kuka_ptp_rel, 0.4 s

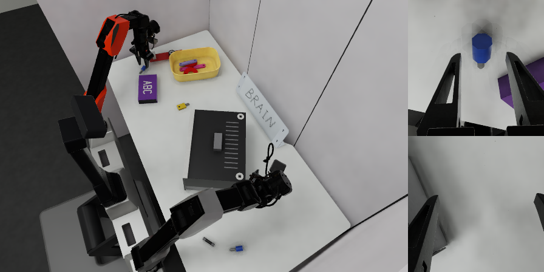R joints -6 121 -99 29 29 -23, 495 -302 147, 58 48 -66, 56 -82 -11, 79. L joints 31 132 -110 74 0 -2, 311 517 43, -9 -5 -100, 51 -86 0, 38. Camera 107 -571 1157, 23 45 -86, 90 -45 0

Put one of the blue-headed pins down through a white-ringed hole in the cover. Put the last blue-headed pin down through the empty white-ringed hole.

R: PTP_REL {A1 -5.11, A2 1.50, A3 -1.02, A4 2.20, A5 -0.71, A6 -0.63}
R: GRIP(80.0)
